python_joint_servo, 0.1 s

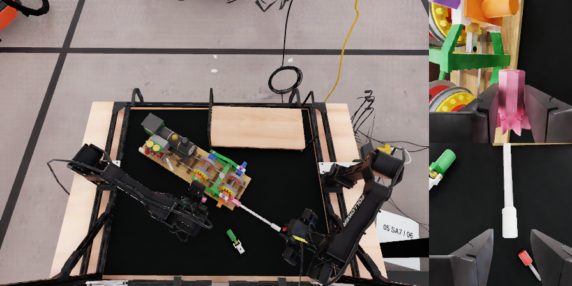R joints 62 101 61 -54 40 95, -199 -229 90, 35 55 -76, 85 -53 1, 31. L joints -28 110 65 -28 -38 11, -88 67 66, 43 -50 -75, -69 36 -63, 20. Camera -297 6 1043, 41 1 -91, 1 -100 -1
right.servo_j([1.080, 1.756, 1.067, -0.945, 0.693, 1.656])
right.gripper.move(0.031)
left.servo_j([-0.487, 1.925, 1.141, -0.480, -0.657, 0.188])
left.gripper.move(0.020)

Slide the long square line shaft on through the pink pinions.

left.servo_j([-0.481, 1.911, 1.107, -0.433, -0.678, 0.227])
left.gripper.move(0.007)
